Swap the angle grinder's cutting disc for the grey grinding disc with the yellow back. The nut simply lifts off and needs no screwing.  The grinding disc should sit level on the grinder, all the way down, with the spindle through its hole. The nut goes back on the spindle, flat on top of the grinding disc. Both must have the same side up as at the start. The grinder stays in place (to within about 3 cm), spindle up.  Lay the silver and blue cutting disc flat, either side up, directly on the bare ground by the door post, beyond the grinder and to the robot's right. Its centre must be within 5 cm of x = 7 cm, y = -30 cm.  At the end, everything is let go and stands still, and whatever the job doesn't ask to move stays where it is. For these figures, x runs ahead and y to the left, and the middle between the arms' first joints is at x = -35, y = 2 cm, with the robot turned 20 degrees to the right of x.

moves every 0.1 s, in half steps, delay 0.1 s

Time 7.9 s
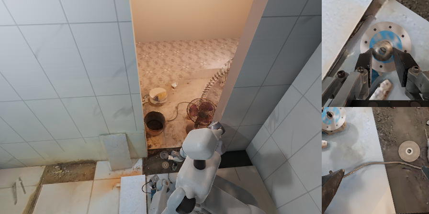C546 R526888425460592504509500600101e628802470 L483908392471590533578502563027e485821281

R444522453499510503500e439578472 L486490430
R463514472 L495490463
R463516472499504503500 L497494459
R452520466499508503500e444550479 L496496446
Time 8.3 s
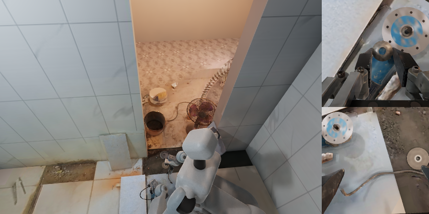C546 R517891418458591506515500599101e619814466 L480906381471590533578502563027e483813271

R446522456499510503500e428552477 L491500427
R462516474 L498498456
R463518469500504500500 L496496457
R452520466501508502500e435534480 L494496447
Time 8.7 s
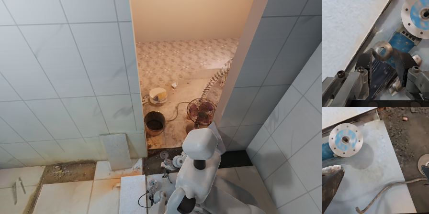C546 R508895411457590509520500598101e608823461 L478906369471590533578502563027e483804263

R443522456499508503500e422534481 L490500428
R463516476 L496498457
R465522475501506502500 L499498472e512482478
R456532469501510502500e442524476 L499496477e513482480
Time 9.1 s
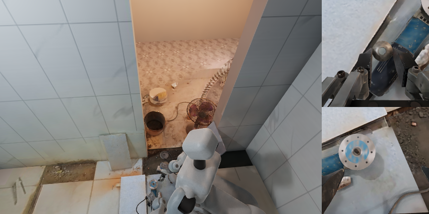C546 R499898405456589511525500597101e597829457 L476906358471590533578502563027e484795256

R449536457499508503500e431524471 L494498466
R465524479 L494498480
R478534484500504500500 L500498496
R476544485 L500498504
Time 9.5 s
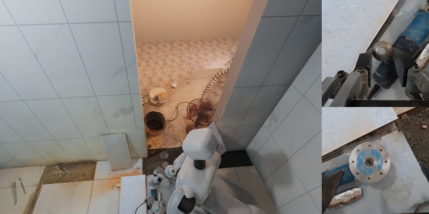C546 R491904398455588513530501595101e587833452 L476906352471590533578502563027e486792252

R476544482500504500500e468510480 L500498504
R481536489e471508485 L500498504
R484528489501502502500 L500498504
R491526494 L500498504
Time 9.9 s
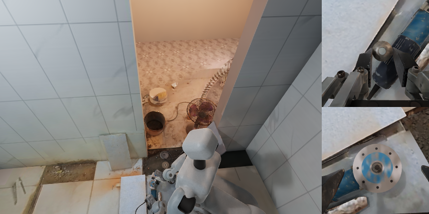C546 R486911396455588514532501595101e583835448 L476906352471590533578502563027e486792252

R498524494 L500498504
R500520496
R500516496
R500516496
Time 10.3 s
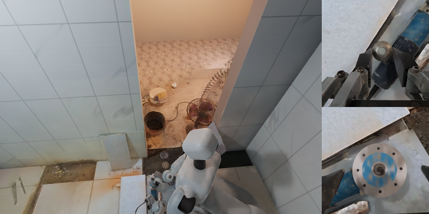C546 R485915395455588515533501594101e582836447 L476906353471590533578502563027e486792252

R500516496
R500516496
R501510497
R500504496
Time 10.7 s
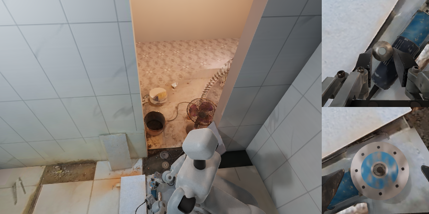C546 R485918395455588515533501594101e582836447 L476906353471590534578501563027e486792253

R500502496
R500502496
hold
hold
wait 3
